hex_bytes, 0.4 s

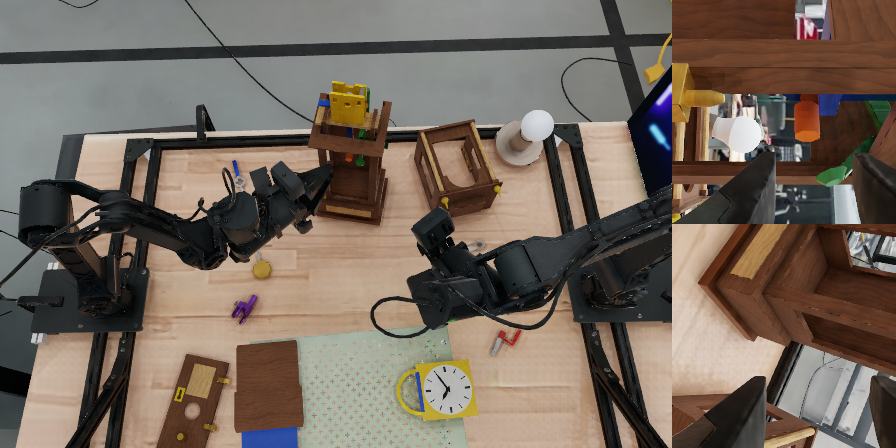R 112 812 335, -45 56 69, -40 -82 41, 34. L -45 795 451, 75 -1 66, -2 -100 0, 26. Camera 1009, -3 91 41, 100 4 0

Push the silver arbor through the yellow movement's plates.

7855B7765A608E5748935808800789800800800AB6
